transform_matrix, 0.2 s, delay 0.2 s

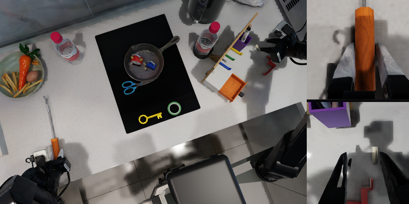R 390 -506 86, 59 27 -76, 41 -91 0, 35. L 322 387 12, 69 -9 -72, -13 -99 0, 23. Camera 230 24 906, 15 -6 -99, -38 -93 0
right matrix: 0.697 0.407 0.591 0.390 0.307 -0.913 0.267 -0.506 0.649 -0.005 -0.761 0.086; gripper: 0.035
left matrix: 0.710 -0.126 0.693 0.322 -0.088 -0.992 -0.090 0.387 0.699 0.003 -0.715 0.012; gripper: 0.023

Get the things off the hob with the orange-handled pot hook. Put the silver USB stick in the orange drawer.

right matrix: 0.740 0.380 0.555 0.388 0.301 -0.925 0.231 -0.521 0.601 -0.004 -0.799 0.072; gripper: 0.036
left matrix: 0.716 -0.124 0.687 0.321 -0.082 -0.992 -0.094 0.387 0.693 0.011 -0.721 0.010; gripper: 0.000
